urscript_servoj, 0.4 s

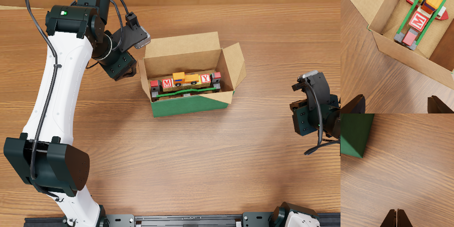R joints -15 65 57 -52 -21 -31, 282 -268 207, 55 20 -81, 35 -94 0, 0. L joints -7 110 113 -80 14 44, 394 154 233, 18 -27 -95, -80 -60 2, 49. Camera 37 37 882, 33 1 -94, -2 -100 -1
servoj([-0.2695, 1.1308, 0.9903, -0.9089, -0.3618, -0.5384]) # right
rq_move(255) # right
servoj([-0.1302, 1.9225, 1.9690, -1.4006, 0.2415, 0.7622]) # left
rq_move(127) # left

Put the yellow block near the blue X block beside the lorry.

servoj([0.0253, 1.7889, 1.7656, -1.3043, 0.2240, 0.7448]) # left
rq_move(113) # left
